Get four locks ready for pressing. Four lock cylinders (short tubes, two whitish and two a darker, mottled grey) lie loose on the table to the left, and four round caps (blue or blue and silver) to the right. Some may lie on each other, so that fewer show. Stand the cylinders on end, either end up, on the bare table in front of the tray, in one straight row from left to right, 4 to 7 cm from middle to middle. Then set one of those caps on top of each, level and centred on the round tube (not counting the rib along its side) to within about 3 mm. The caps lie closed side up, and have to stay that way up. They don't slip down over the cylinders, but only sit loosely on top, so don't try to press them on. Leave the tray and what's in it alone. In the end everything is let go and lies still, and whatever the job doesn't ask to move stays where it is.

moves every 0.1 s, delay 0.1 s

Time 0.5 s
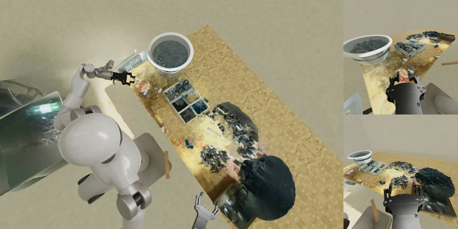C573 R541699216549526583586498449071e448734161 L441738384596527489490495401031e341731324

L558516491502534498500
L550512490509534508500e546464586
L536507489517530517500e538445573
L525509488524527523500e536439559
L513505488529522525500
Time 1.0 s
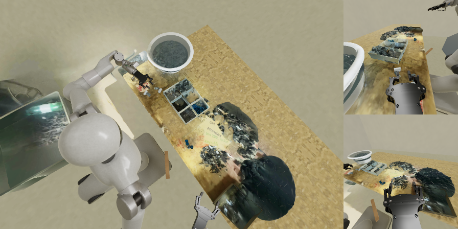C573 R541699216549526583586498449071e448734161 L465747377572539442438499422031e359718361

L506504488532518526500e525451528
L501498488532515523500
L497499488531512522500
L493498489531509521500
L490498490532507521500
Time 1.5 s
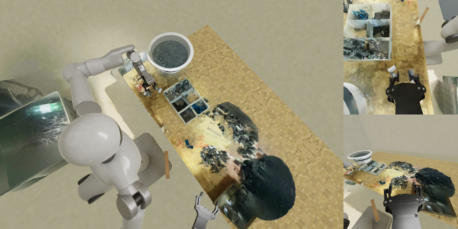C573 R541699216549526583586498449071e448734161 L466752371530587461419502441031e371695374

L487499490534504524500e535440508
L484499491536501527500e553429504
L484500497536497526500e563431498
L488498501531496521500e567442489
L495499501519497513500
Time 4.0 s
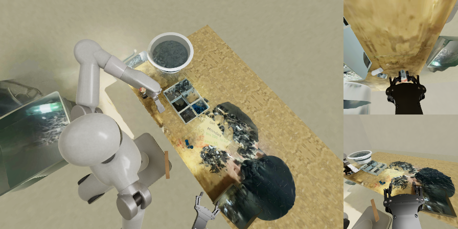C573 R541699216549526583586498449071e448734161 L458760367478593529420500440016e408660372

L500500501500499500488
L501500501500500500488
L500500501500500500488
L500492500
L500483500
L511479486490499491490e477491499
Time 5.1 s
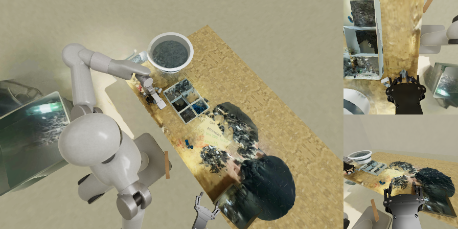C573 R541699216549526583586498449071e448734161 L473748346517597484423504437013e388669376

L537504446465499471490
L537510446465499472490
L530517455469497478490e504540503
L523520463473497484490e513540503
L513517475481498489490
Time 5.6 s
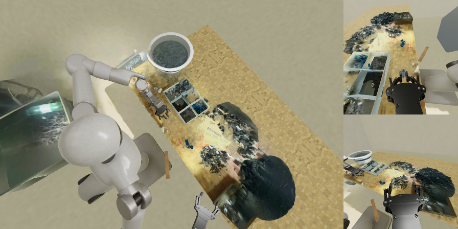C573 R541699216549526583586498449071e448734161 L493749320559552438426504432013e380689378

L505514486488499494490
L502507495495499497490
L500504498
L500500500
hold
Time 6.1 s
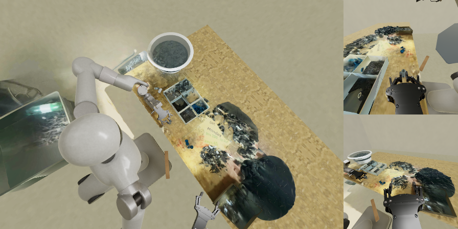C573 R541699216549526583586498449071e448734161 L496753315564537433428500431013e384696378

hold
L501503500500500500506
L501507500
L501508500500500501508
L500507500
L500504500500500500514
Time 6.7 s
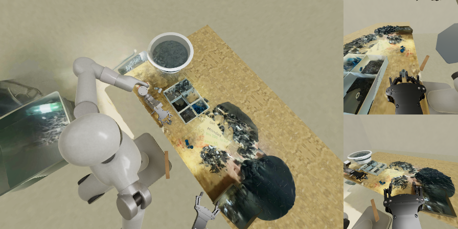C573 R541699216549526583586498449071e448734161 L496755314564537433428500431013e385697378

L500503500
L500502500500500500513
L500501501500500500506
hold
hold
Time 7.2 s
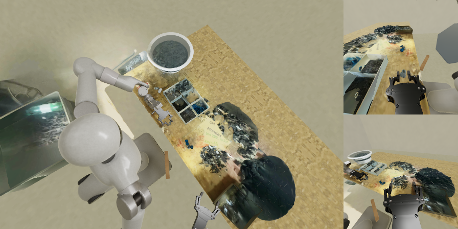C573 R541699216549526583586498449071e448734161 L496756314564536433428500431029e384697378

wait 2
L494495506
L487490513
L483486521510508499500
L481485524520516499500
L485483535528521496500
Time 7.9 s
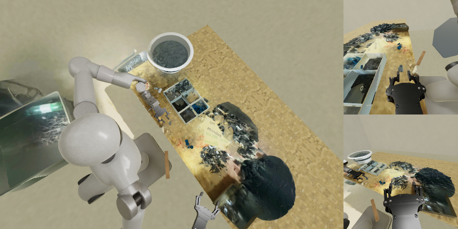C573 R541699216549526583586498449071e448734161 L489753319557543430421506439029e380694377

L485485542533524494500
L487487546535523492500e496492499
L488488546534522490500e494496498
L488492546533521488500
L488495547534521486500
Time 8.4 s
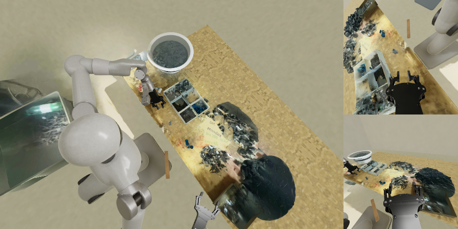C573 R541699216549526583586498449071e448734161 L480749341537577448408540492029e377688377

L488496546533521484500
L487498545532521483500
L487500543530523484500
L488501540529525486500
L491503533527528490500
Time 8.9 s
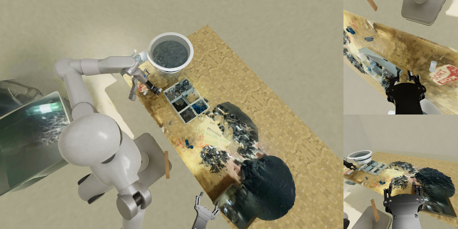C573 R541699216549526583586498449071e448734161 L474750366548586482434549557030e366687373

L493504526525530494500
L498504519523531499500
L499505514522531503500
L502503506518525503500e511506505
L501503502515521503500e508505504
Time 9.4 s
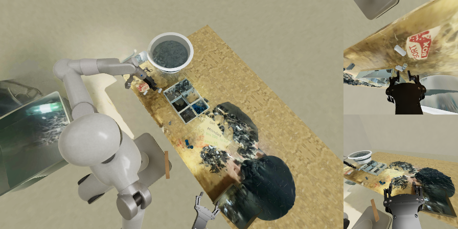C573 R541699216549526583586498449071e448734161 L472752379546589495482515597030e365688373

L501503498510515502500
L501501497507509502500
L501500498503504501500
L501499497
hold
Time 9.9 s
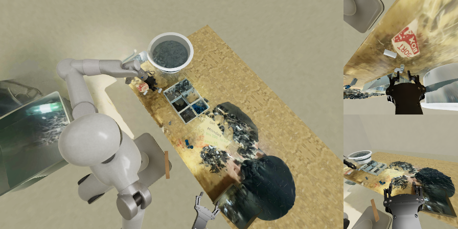C573 R541699216549526583586498449071e448734161 L472753379542591500500500600030e368689374

hold
hold
L500505498500502504500
L500512498501503508500
L501513498500502505500
L501512500
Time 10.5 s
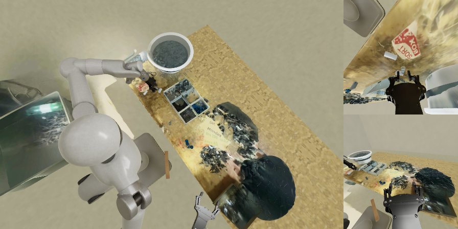C573 R541699216549526583586498449071e448734161 L472756379537593499503500600030e371689375

L500510500
L500507499
L500504500500500500470
L500502500500500500470e500495500
L500501500500500500482e500495500
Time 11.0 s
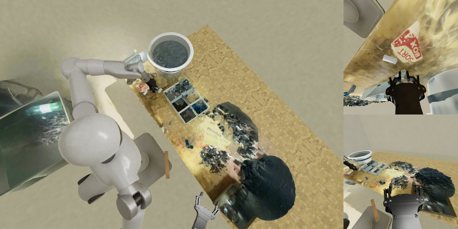C573 R541699216549526583586498449071e448734161 L472759378536593499503500600015e372689375

L500500501500500500488
L500500500500500500488
L500500500500500500488
L500492500
L500483500
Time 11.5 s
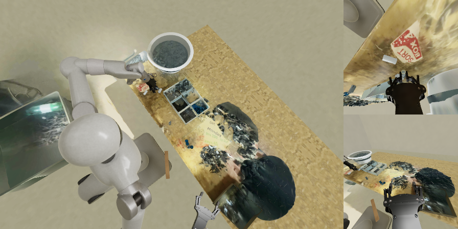C573 R541699216549526583586498449071e448734161 L471759379536593499503500600013e372688375

L501484499493492498490
L501491498486483496490
L497494498482475496490
L496493494479471495490
L496491488478468497490
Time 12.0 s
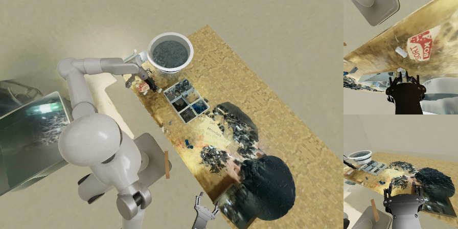C573 R541699216549526583586498449071e448734161 L472753376543590488477523595013e369688374

L495492481477468500490
L502492468475468505490
L506493461474469510490
L514494452472474514490
L518496449470477516490
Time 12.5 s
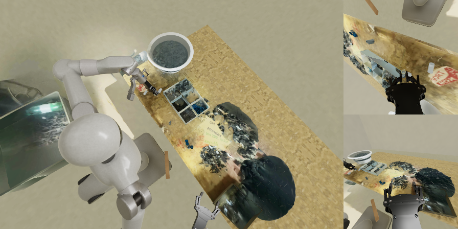C573 R541699216549526583586498449071e448734161 L473749360545585474428552545013e366688373

L521498450468479516490
L521500453467479515490
L519503458467478513490
L518504462466478511490e508519502
L514508469466476509490e498522498
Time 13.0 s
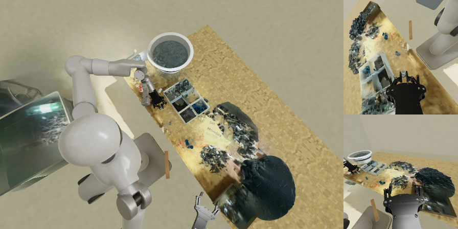C573 R541699216549526583586498449071e448734161 L484747335542570442410538481013e378690377

L512510473465475507490
L505512482470479506490
L501514489476482505490
L499511495484487504490
L497508497490492503490
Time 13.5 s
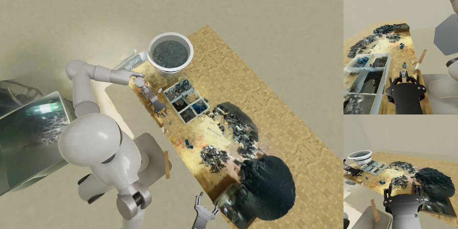C573 R541699216549526583586498449071e448734161 L489751325561540432424506435013e375697376

L499503499495496501490
L499502499
hold
hold
L500505500500500500506
L500510500
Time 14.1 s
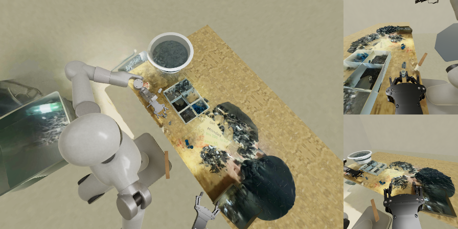C573 R541699216549526583586498449071e448734161 L489752325564536433428500431013e373698375

L499510501500500500508
L500507501
L500504500500500500514
L500502500
L500502501500500500513
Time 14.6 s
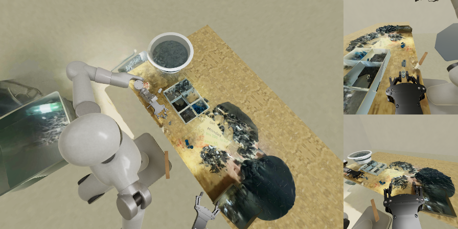C573 R541699216549526583586498449071e448734161 L489755325564536432427500431020e374699375

L500501501500500500506
hold
hold
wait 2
L494495506
L487490513
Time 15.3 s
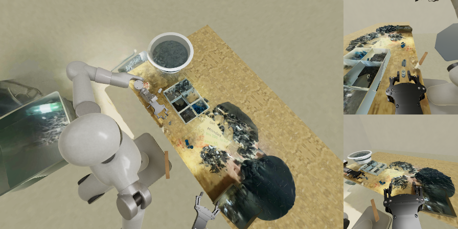C573 R541699216549526583586498449071e448734161 L488756325564536432427500431029e374699375

L481487521510508503500
L478486525520516506500
L476485537529521505500
L471489545533524506500
L471492547535524505500
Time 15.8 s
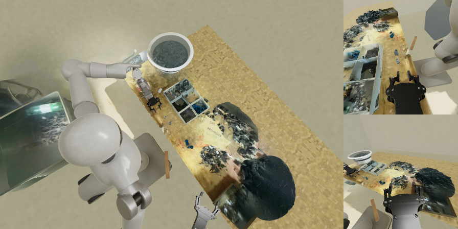C573 R541699216549526583586498449071e448734161 L474752338540564434411510456029e371693375

L472495545535525503500e504495502
L473496540535526502500e503488501
L474499535534526503500
L475499533535527502500
L478498532535528501500
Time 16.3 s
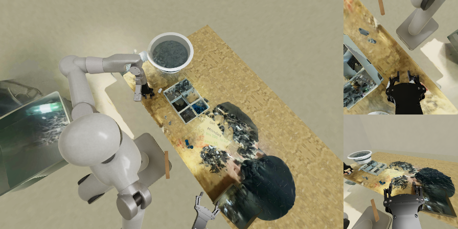C573 R541699216549526583586498449071e448734161 L459753360512597477402515512029e372685375

L484498522529524500500
L488500514524521499500
L493502506516515499500
L497502500509509500500
L499501499504504500500
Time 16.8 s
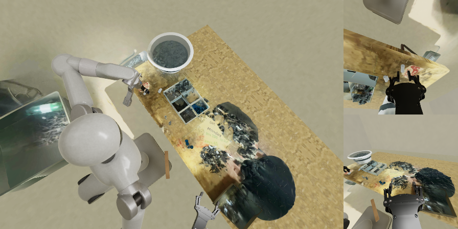C573 R541699216549526583586498449071e448734161 L452753370511598518413501550029e368680373

hold
hold
hold
L500506499500502500500
L501512499500504500500
L500515498
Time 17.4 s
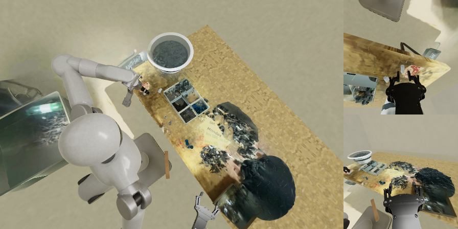C573 R541699216549526583586498449071e448734161 L452755370512597520416500554029e368680373

L499514499
L499510499
L500507499
L501503500500500500471e502494500
L500501500500500500471e501494500
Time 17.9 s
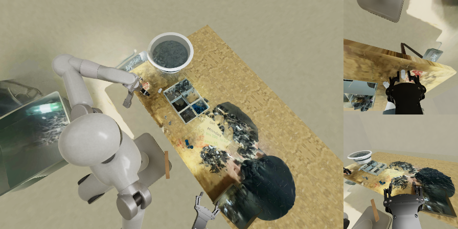C573 R541699216549526583586498449071e448734161 L452760370512597519417500555024e368681374

L501499501500500499482
L501499500500500499488
L501499500500500500488
L501499500500500500488
L500491500
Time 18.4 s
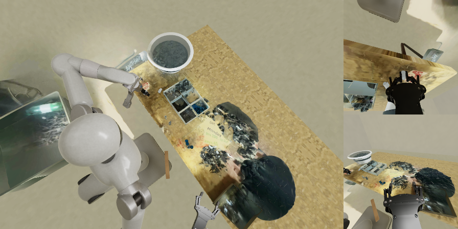C573 R541699216549526583586498449071e448734161 L452760370513597519417500555013e368680373

L500483501
L504484498491490497490
L506489494482479495490
L513489491476471492490
L518487484472467490490
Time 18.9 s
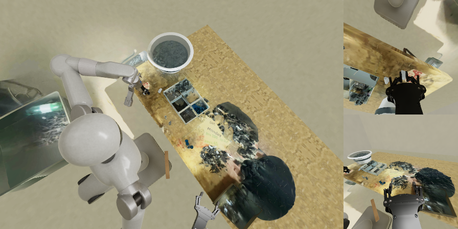C573 R541699216549526583586498449071e448734161 L454754367514599503407512536013e366680372

L521487479470466488490
L522489475470466487490
L522494472470466487490
L523497468471468486490
L525501465470468487490
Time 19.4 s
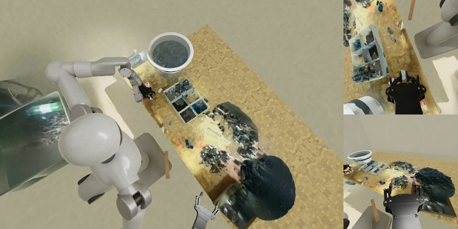C573 R541699216549526583586498449071e448734161 L467748353547582469414534462013e357686368

L526504465469468488490
L524509467468470487490
L523512469467473485490
L515514477471483485490
L507516484477492486490
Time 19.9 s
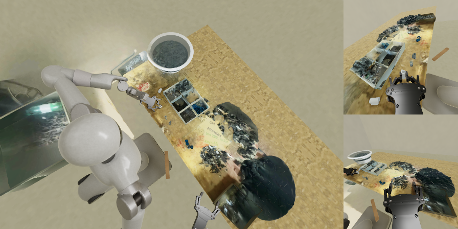C573 R541699216549526583586498449071e448734161 L481748338585542467458514410013e352690365

L502515494485496491490
L498514496491500495490e514508508
L499507500496500497490e503509501
L498506500
L499503499
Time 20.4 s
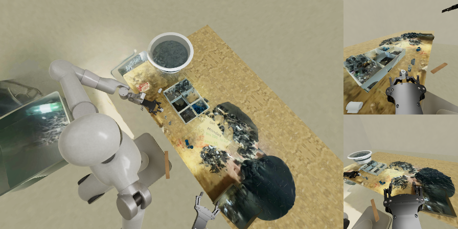C573 R541699216549526583586498449071e448734161 L483752336591523465464500407013e360690370

hold
hold
hold
L500504500500500500506
L501507500
L500508500500500500508
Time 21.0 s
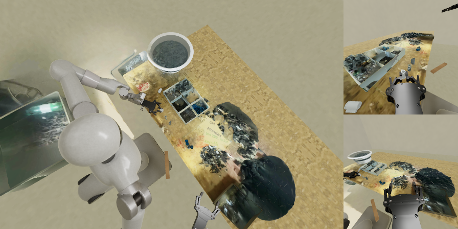C573 R541699216549526583586498449071e448734161 L483753335591522464464500407013e361691371

L500507500
L500505500500500500514
L500502500
L499501500500500500518
L499501500500500500511
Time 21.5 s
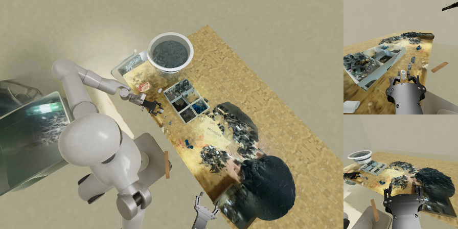C573 R541699216549526583586498449071e448734161 L483755335591522464463500407027e363691372

L500501500500500501506
hold
hold
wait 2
L491495503
L483490507
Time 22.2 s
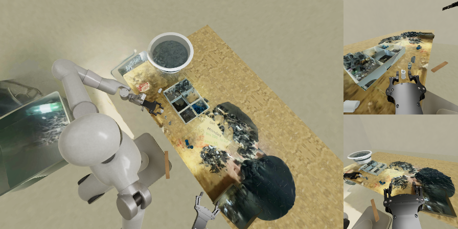C573 R541699216549526583586498449071e448734161 L482755336590523464463500407034e362691371

L483489511508507505500
L486490512516515511500
L491486520524521511500
L493485525529525510500
L494488531533525507500
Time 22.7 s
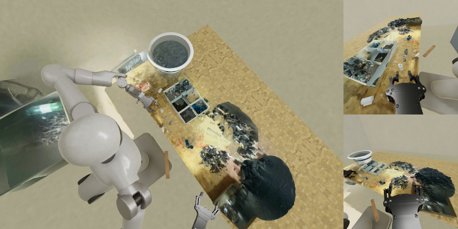C573 R541699216549526583586498449071e448734161 L473752340573548451438515423034e353689365

L494491531534524505500
L492495531535523503500
L491496531535523502500
L494499530534523504500
L498501528534523505500
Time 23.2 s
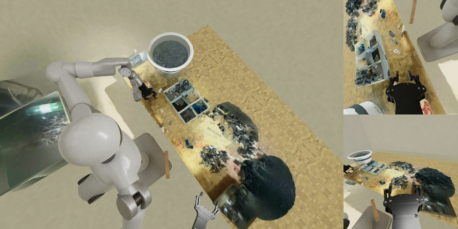C573 R541699216549526583586498449071e448734161 L467751356547582467412541477034e359687369

L505501524534524507500e527501514
L510501520533524509500e535502516
L517503513532525508500
L520502512532526508500
L520501508528523506500
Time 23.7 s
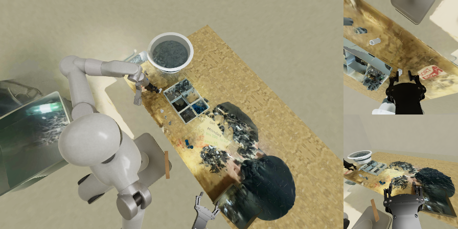C573 R541699216549526583586498449071e448734161 L471752370528595509411522540034e374686376

L518502505523520504500
L511503502515514503500
L506503500509509502500
L502502500504504501500e506492500
L500502498e504492500
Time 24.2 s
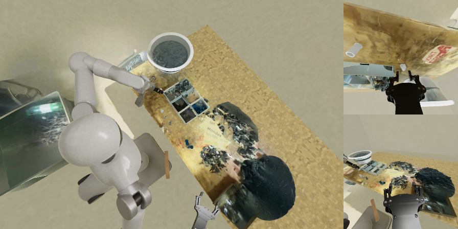C573 R541699216549526583586498449071e448734161 L477753373529590532425501566034e385684378

hold
hold
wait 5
L501506499
L503512498501499500500
L501515499
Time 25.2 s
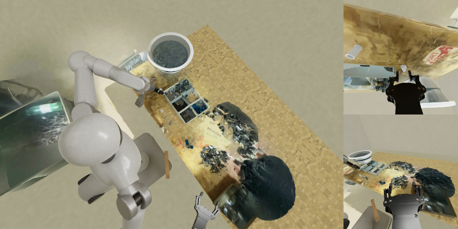C573 R541699216549526583586498449071e448734161 L478754372529590532425500566034e386682378

L500514499
L498513500e504493500
L500500500500500500500
L500500500
L502500501
